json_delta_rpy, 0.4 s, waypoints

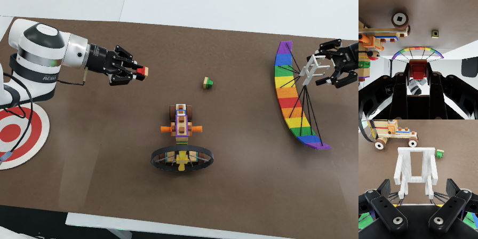R 583 -330 177, -15 87 -48, 98 18 1, 87. L 528 186 176, 10 -87 -49, 99 11 1, 31. Camera -7 8 859, 49 6 -87, 10 -99 -1

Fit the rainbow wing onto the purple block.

{"right": {"position": {"x": 2.6, "y": -24.9, "z": 30.0}, "rotation": {"roll": -18.7, "pitch": -2.9, "yaw": 0.5}}, "left": {"position": {"x": 0.5, "y": -0.2, "z": -0.6}, "rotation": {"roll": 0.0, "pitch": 0.0, "yaw": 0.1}, "grip": 0.01}}
